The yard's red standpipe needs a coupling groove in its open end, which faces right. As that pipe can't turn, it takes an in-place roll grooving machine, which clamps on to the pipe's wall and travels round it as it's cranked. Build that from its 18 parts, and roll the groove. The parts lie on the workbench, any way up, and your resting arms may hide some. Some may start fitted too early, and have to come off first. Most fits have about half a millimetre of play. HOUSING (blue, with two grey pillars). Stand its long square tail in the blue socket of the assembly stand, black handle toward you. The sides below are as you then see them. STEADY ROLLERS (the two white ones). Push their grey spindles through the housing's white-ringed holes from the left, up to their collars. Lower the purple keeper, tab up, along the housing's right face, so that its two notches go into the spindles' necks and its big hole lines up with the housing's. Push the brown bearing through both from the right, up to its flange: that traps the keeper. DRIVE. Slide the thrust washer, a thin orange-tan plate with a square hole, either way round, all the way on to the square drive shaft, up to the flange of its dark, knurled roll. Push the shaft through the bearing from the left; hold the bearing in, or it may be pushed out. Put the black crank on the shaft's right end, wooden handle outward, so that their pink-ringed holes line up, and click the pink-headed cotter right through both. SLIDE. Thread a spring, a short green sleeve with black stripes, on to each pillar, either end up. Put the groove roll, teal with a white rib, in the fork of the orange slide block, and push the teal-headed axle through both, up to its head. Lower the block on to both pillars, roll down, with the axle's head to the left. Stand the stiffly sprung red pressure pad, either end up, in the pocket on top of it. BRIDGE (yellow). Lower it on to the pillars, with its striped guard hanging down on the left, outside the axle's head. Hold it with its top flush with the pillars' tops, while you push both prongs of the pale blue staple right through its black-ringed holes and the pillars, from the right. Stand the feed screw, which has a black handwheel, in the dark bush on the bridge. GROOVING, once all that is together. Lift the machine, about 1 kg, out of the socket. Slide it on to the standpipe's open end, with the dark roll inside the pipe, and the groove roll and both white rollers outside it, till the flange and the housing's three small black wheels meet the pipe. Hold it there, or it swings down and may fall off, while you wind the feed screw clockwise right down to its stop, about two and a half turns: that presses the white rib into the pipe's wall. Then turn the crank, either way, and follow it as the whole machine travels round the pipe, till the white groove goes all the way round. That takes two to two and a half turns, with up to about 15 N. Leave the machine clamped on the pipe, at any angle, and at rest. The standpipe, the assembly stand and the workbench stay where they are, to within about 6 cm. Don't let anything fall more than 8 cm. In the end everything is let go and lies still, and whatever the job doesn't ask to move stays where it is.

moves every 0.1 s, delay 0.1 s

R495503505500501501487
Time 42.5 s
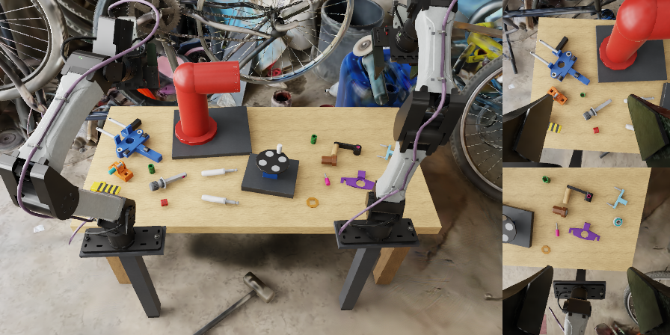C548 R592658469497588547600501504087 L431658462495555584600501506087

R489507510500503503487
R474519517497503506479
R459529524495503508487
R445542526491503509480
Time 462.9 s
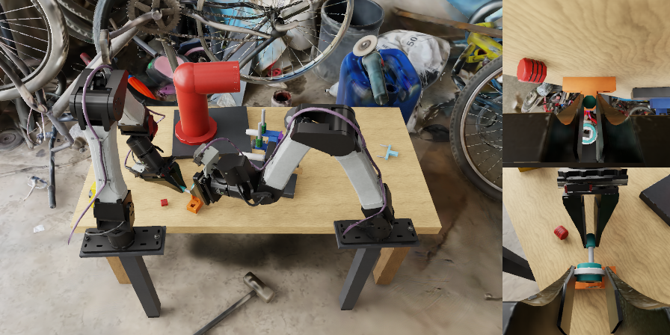C548 R462729434418533547550500587033 L451742441544586476547501589014

hold
hold
R498499501501498501490 L499500499
R496498502501497502490 L499499499
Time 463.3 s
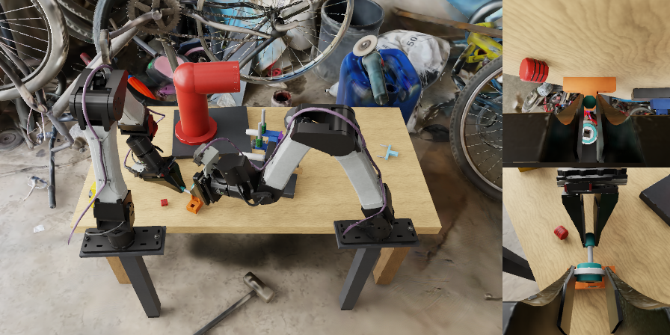C548 R462729434418533547550500587033 L451742440544587475547502588014

R496499503502496503490 L498499501
R495498503502495504490 L498500502
R495497506503496505490 L499500502
R496496508503497506490
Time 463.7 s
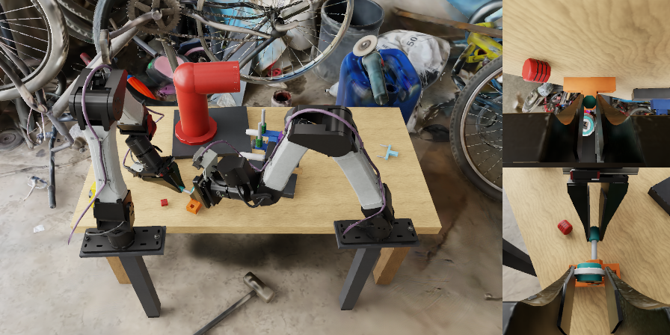C548 R462732433416534542545500589033 L450742441543587475547502588014

R497497507502498505490
R499498506502500504490
R499496505502500504490
R500496505502500503490
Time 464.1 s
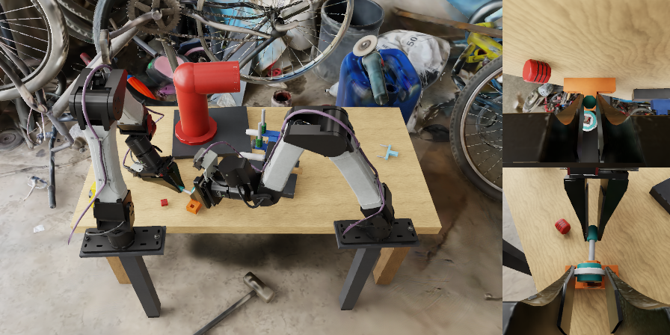C548 R461734434415533542544500590033 L450742441543587475547502588014

R500496504501500503490
R501496504
R501496505
R501496505
R501496505
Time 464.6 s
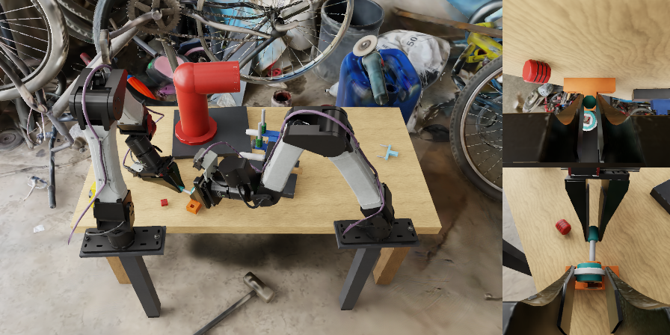C548 R461734434415533541544500590033 L450742441543587475547502588014

R501496505501501502490
R501496504
R501497502
R500497501
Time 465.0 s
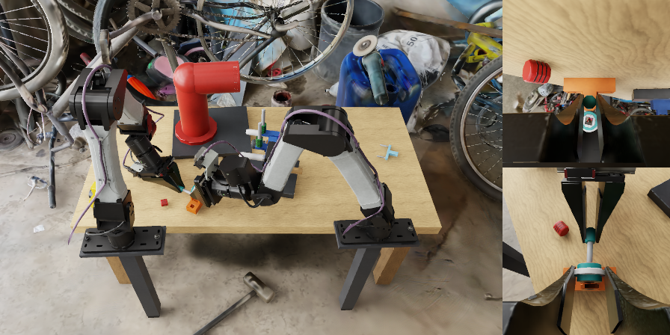C548 R461733435415532542544500590033 L450742441543587475547502588014

R500498501
R500498500
hold
hold
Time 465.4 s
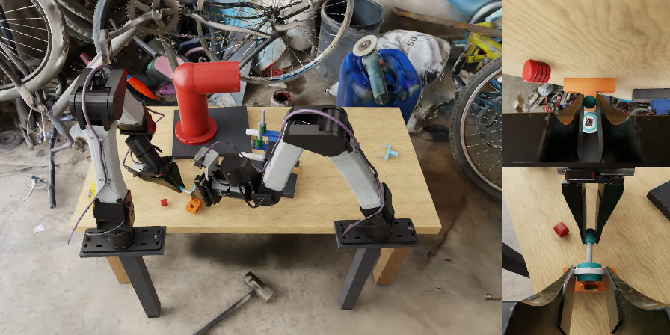C548 R461733435415531542544500590033 L450742441544586475547502588014

hold
R498498500501500502490
R497497500501499503490
R497499500501499503490
R499503500
R500508500
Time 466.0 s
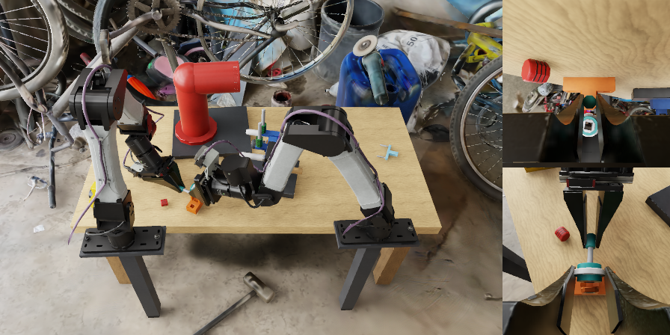C548 R461732435414528542544500590033 L450742441544586475547502588014

R501509500501499501490
R501510500500499500490
R502510500
R500506500
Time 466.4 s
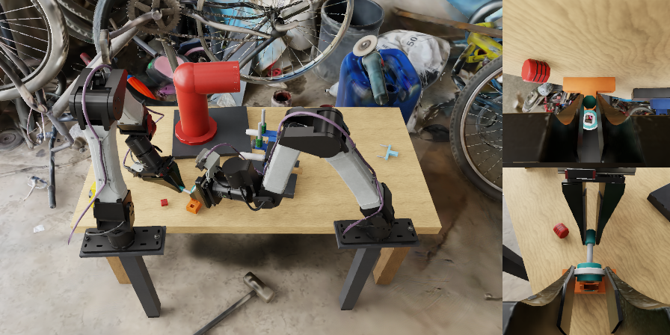C548 R461734435414528542544500590033 L450742441544586475547502588014

R500504500
R500503499
R500503499
R500503499
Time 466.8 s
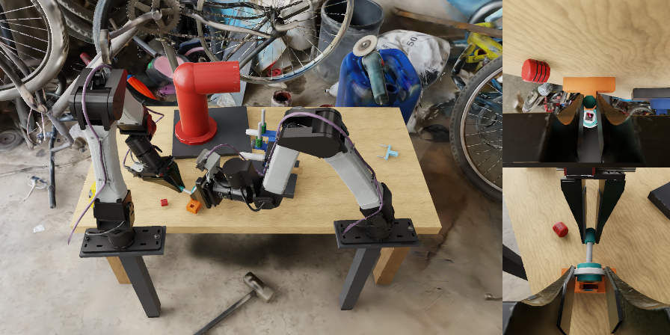C548 R461735435414528542543500590033 L450742441544586475547502588014

R500503500
R500503500
R500502500
hold
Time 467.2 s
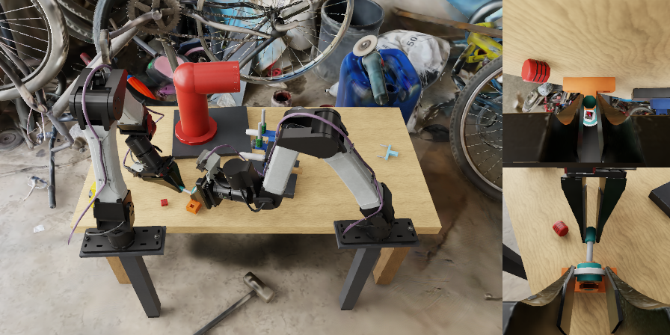C548 R461735435413528541543500590033 L450742441544586475547502588014

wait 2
R499500500
R499499500
R498502500500500501490
R498505500
R498508500
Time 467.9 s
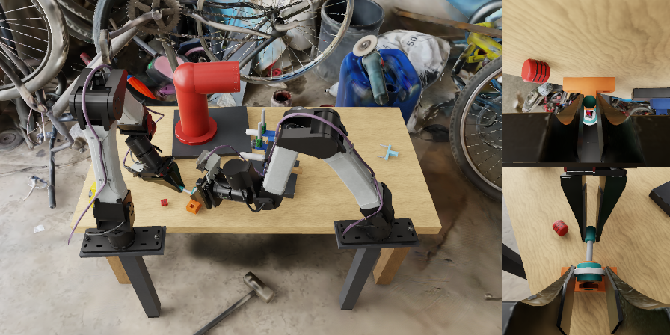C548 R461737435413528541543500590033 L450742441544586475547502588014

R498507499
R497504500
R497501500500500501490
R497500500
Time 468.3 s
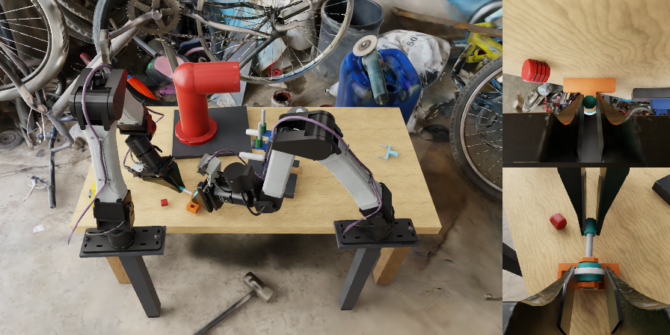C548 R462739435413528541543500590033 L450742441544586475547502588014

R497500500
R497500499
R497500500
R497500500
R497500499
R498499499
R498499499
R498499499
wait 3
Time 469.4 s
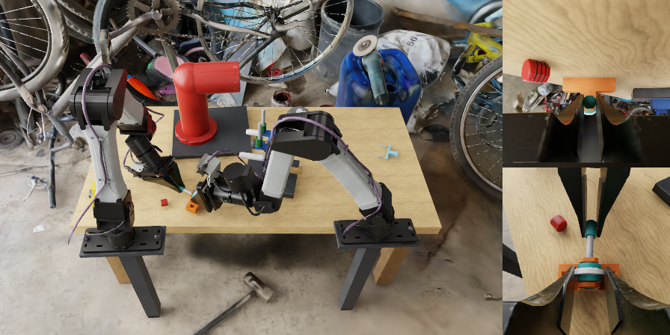C548 R461739435413528541543500590033 L450742441544586475547502588014

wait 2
R500500500502499500490
R499499500503498500490
R499499499
R498500499501498501490
R498498500500499503490
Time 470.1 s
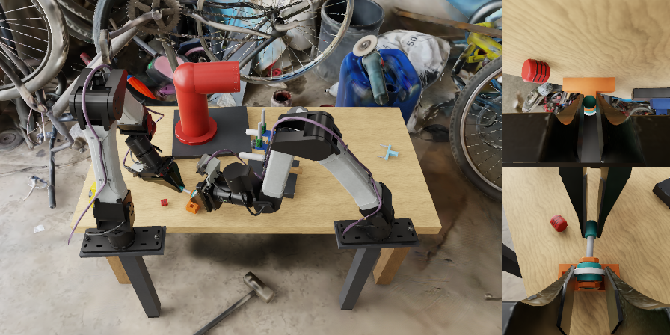C548 R461739435413528541543499590033 L450742441544586475547502588014

R498497500499499504490
R498497499500499504490
R498497499501499505490
R499499499502499503490
R500502498502499501490
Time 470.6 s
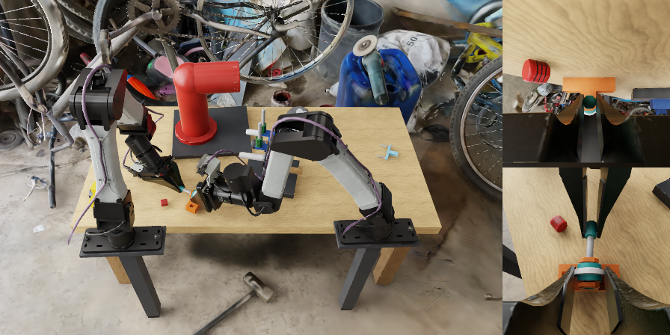C548 R461739435413527541543500590033 L450742441544587475547502588014

R500501498
R500500499500499501490
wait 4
R500500499500499501524
R500500499500499501524
R500499499500500501522
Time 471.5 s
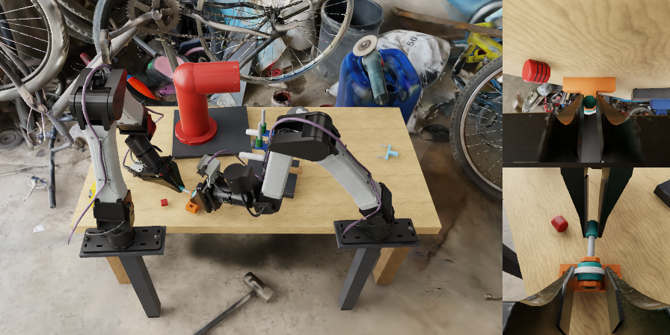C548 R461740435412527540541500591056 L450742441544586475547502588014

hold
R501498501
R501499502
hold
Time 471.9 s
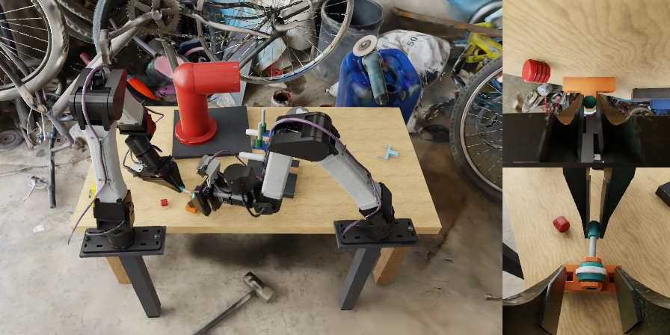C548 R460739435412526540541500591056 L450742441544586475547502588014

hold
hold
R502501500
R502501500
R502501500
R502501501
R502501501
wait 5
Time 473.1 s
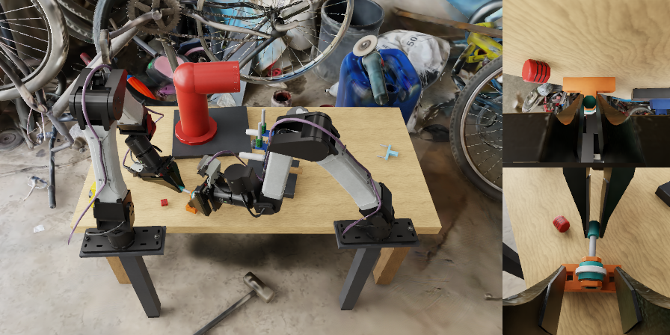C548 R461739435412526540541500591056 L450742441544587476546502589014

hold
L501500501501498501490
L501500502502497502490
L502500501503496503490
L502500498503496503490
L504499497503497503490
L505499496503498503490
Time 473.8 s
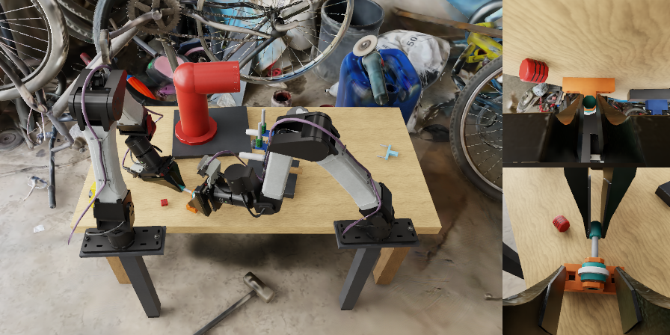C548 R461739435412526540541500591056 L451742441544587478543502590014

L504499495502499503490
L503500493502500503490
L501500494502500503490
L500500495502500503490
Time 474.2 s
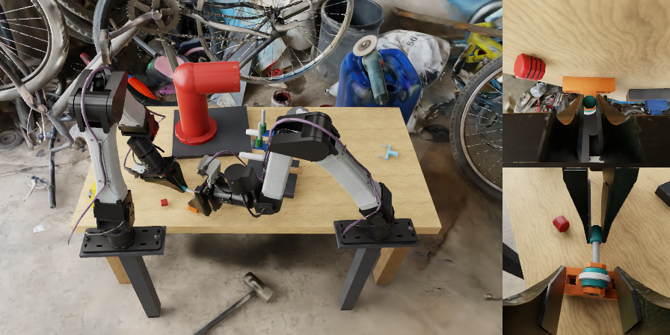C548 R461739435412526540541500591056 L453742440544587478542502591014

L499500496502500503490
L498500496502500503490
L498500496502500503490
L498500497502501502490
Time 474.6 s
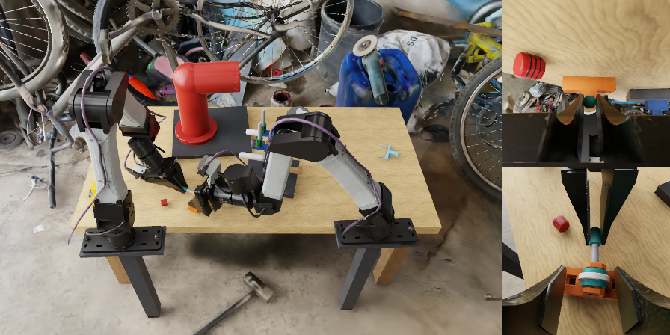C548 R461739435412526540541500591056 L453741440544587479542501591014

L498500497
L497501498
L498501498
L498500499
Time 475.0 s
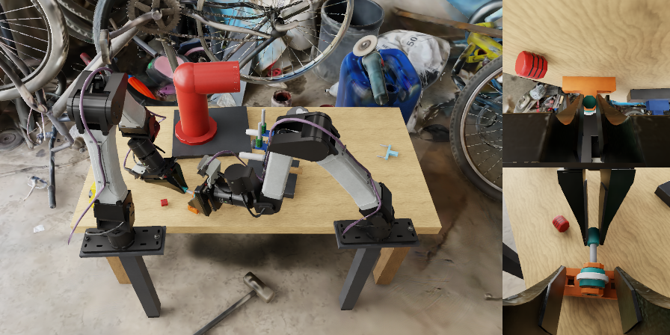C548 R461739435412526540542500591056 L453741440543588480542501591014

hold
hold
R500500500500500500484
R500500501500500500484
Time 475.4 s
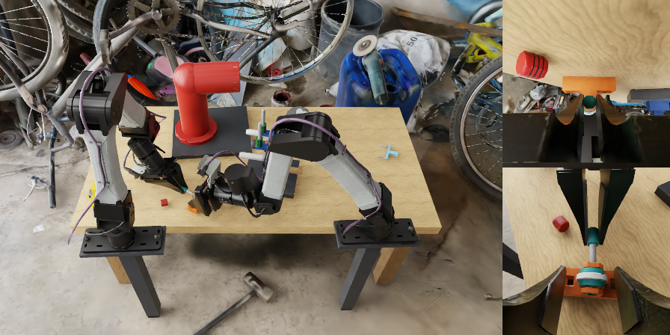C548 R461739435412526540542500591046 L453741440543588480542500591014

R500500501500500500460
R500500501500500500460
R500500500500499500467
R499500499500498500467
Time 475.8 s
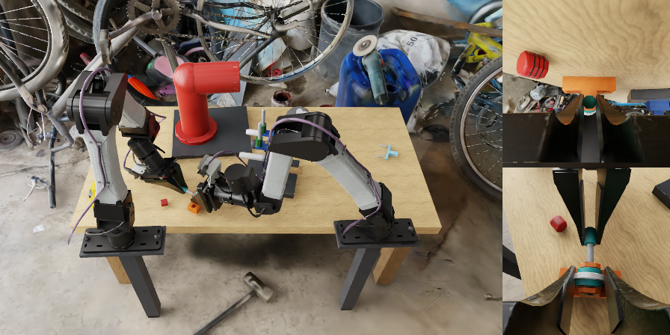C548 R461739435413526541543500591034 L452741439542588480542501591014

R499500499500498500467
hold
hold
hold
hold
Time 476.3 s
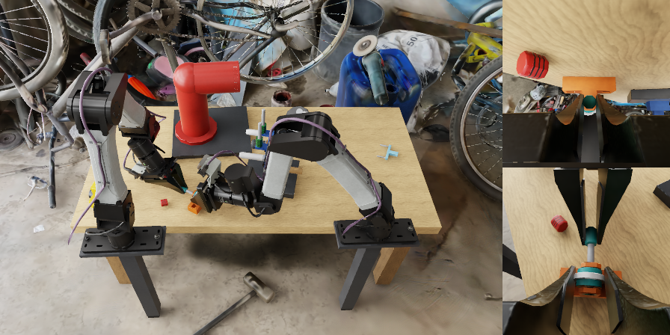C548 R461739435412526540542500591034 L452741439542588480542501591014

hold
hold
L502499497498503499490
L504498494496506497490
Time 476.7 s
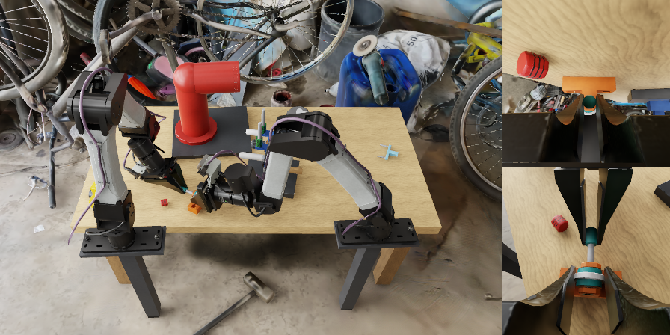C548 R461739435412526540541500591034 L452741439542588479543500590014

L506498496496506498490
L508499498497504498490
L512499497497501498490
L514499495497498497490
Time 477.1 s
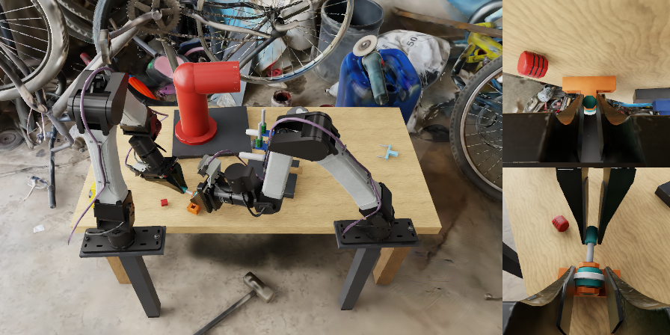C548 R461739435412526539541500591034 L453741439540589478548500588014

L515498495496497495490
L515498494496496494490
L514498493495496493490
L515498492495497492490
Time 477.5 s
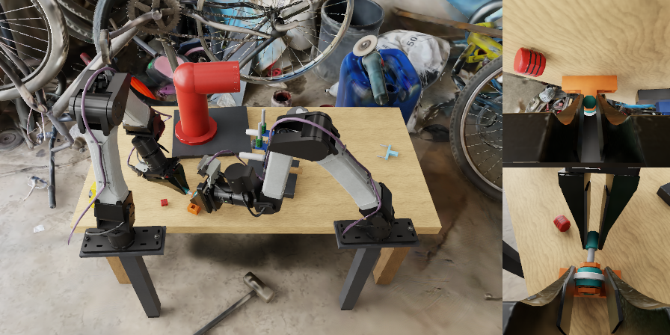C548 R461739434412526539540500592034 L454741438540589477548501588014

L515498493496499493490
L516499493496499494490
L517499493496499495490
L516499494497498496490
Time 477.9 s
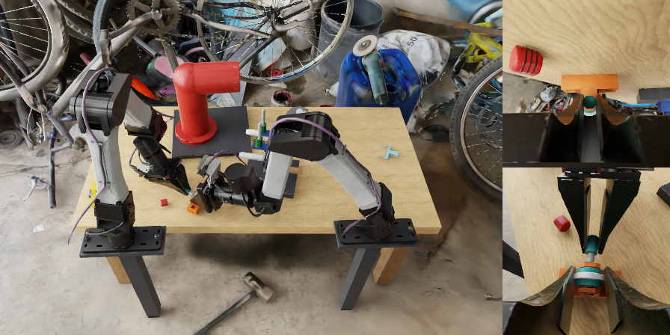C548 R461739434412526539540500592034 L456741438539589476550501587014

L514498495497496496490
L512498495497495496490
L511497493497495495490
L510497493497496494490
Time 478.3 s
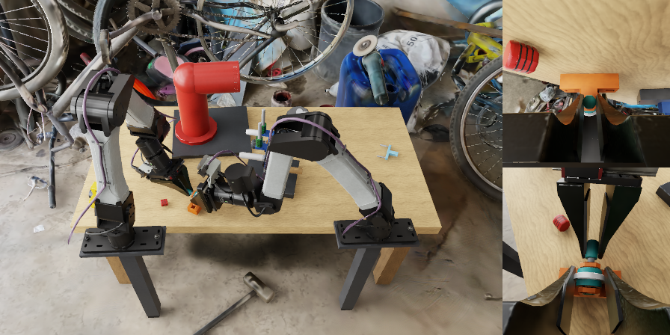C548 R461739435412526539540500591034 L457741437539589476548502587014

L509497494497497494490
L509497495497499494490
L509497495496499494490
L509497495496498494490
L509497495497498494490
L508498495497498495490
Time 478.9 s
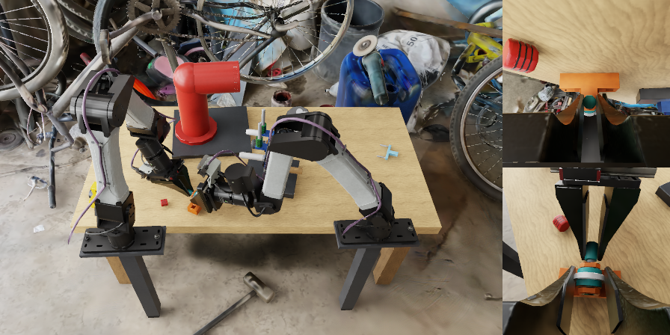C548 R461739435412526539541500591034 L457741437540588477548501588014

L507498495497499495490
L506498496497499496490
L505498497497499497490
L504499497497499498490
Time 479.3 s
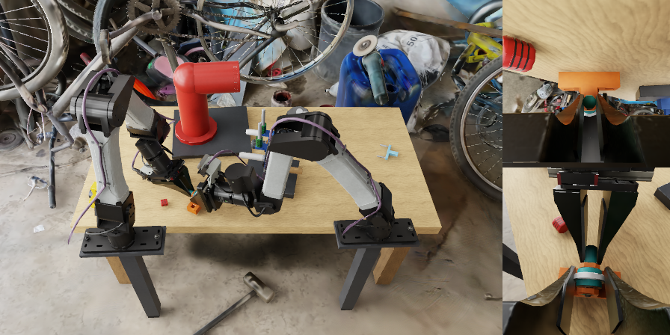C548 R461739435412526540541500591034 L458741437542588477547501588014

L504499497497499498490
L504498497498500498490
L503498497
L503498498
L503498498
L503498498
L503498498
L503498498
L503498498
L501499499499500499490
L499501501500500500490
R500500500500500500524 L500501500500500500524
R500500500500500500524 L500500500500500500524
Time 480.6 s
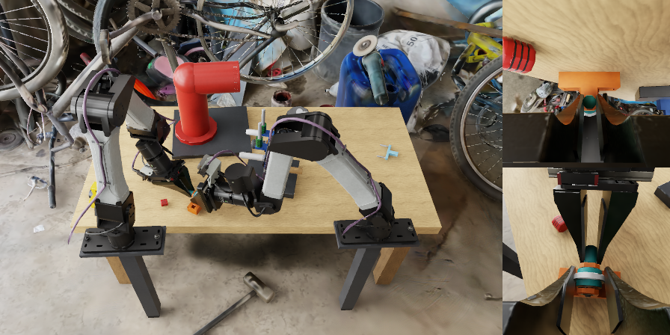C548 R461739435412526540541500591045 L459741436545586476547501588026

R500500500500500500521 L500500500500500500520
L493505501501500504500
L490507503502500507500
L488509503502500508500
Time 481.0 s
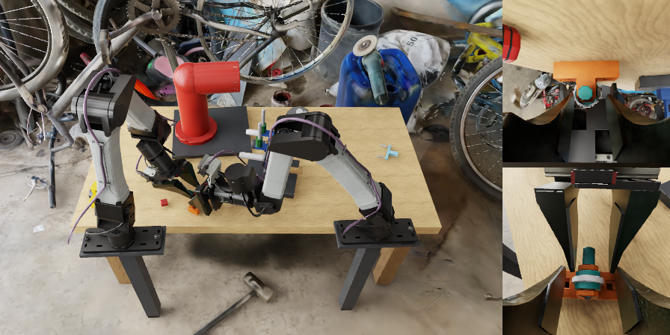C548 R461739435412526540542500591057 L461739436549583475547500589037

L488509503502500509500
L488509503502500509500
L488509503502500508500
L490508503502501507500
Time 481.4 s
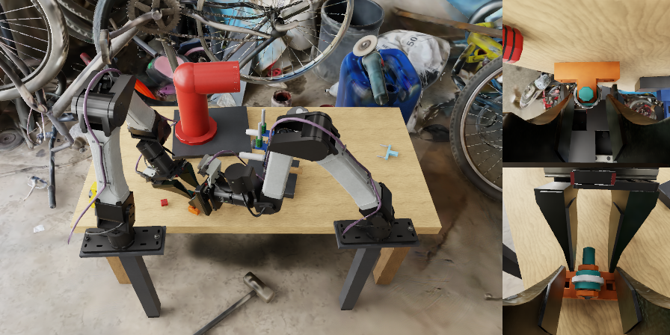C548 R461739435412526540542500591057 L460740436547585475547501589037

L492506502502501505500
L495504502502501504500
L497502502
L499501502
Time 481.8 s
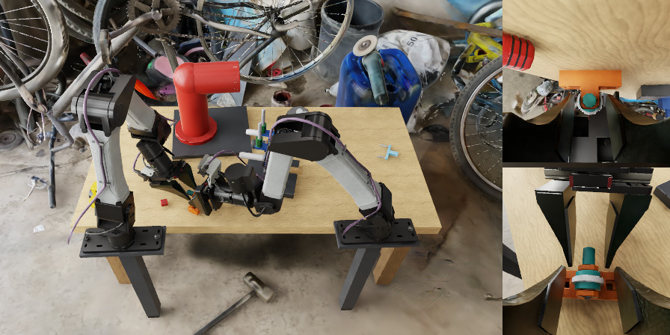C548 R461739435412526540542500591057 L458741436542587475547502588037

hold
hold
L501499501
hold
L501499501
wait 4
R503496497
R507493495
R513491492499500499500
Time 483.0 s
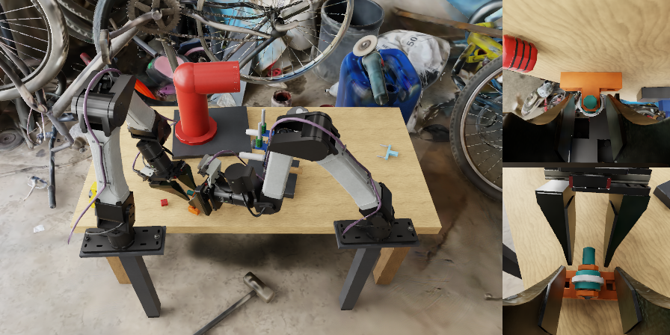C548 R462740435412527540541499591057 L458742436542587475547502588037

R518489489499500498500
R525482487497501496500
R530480484495501494500
R531470481490503493500
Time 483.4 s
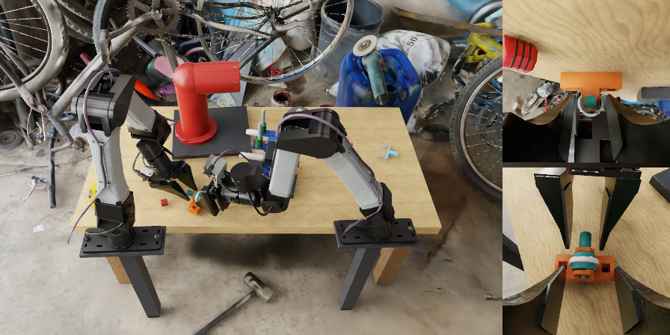C548 R469737433414532540541499591057 L458742436542587475547502588037

R528463479485505494500
R522455482479508497500 L500499500500500499500
R520455485475510498500 L500499498499500499500
R520458489471512499506 L496495497498501500500
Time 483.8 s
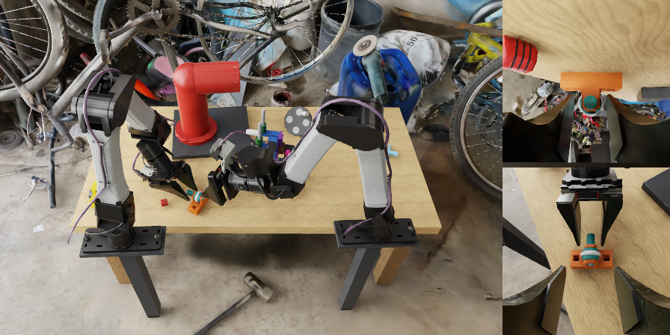C548 R474719429415536538545512588057 L458742436542587475547502588037

R518454493469512500506 L492492497497501500500
R518448499466513504500 L488488500497500501513
R521445503464514506500 L485485504497499502513
R525446508461515507500 L493482504499499505520
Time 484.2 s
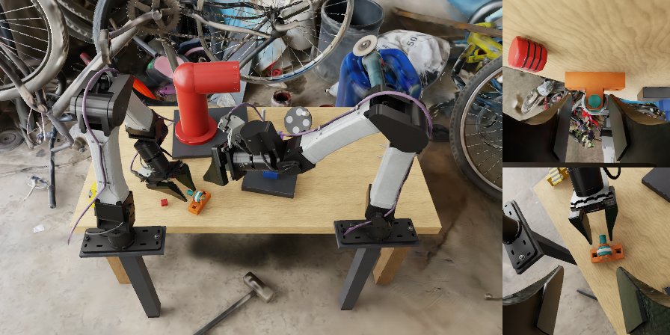C548 R477700430417541539554539575062 L456740435543587474546504589049

R526447509459515508500 L500481504501499508513
R528447512456515511500 L506479500503498511520
R529446513454515513500 L510477498504497513513
R531446520452516516500 L512481499506497512520
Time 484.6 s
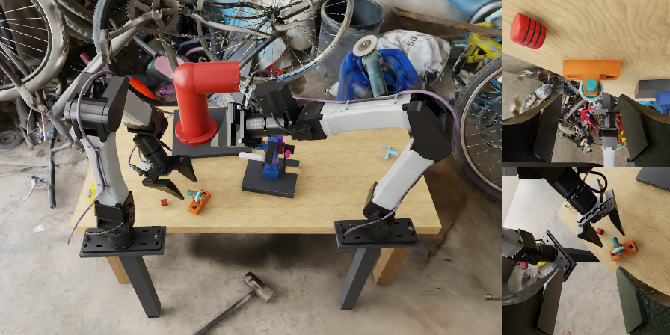C548 R486680441419545538558572539062 L459734436537591480547500589076

R531444525452516519500 L512488500507497510513
R530453535456515521500 L506499498503498508508
R528462541460514522500 L500507495499498506500
R523478538469510519500 L497509497498498505500
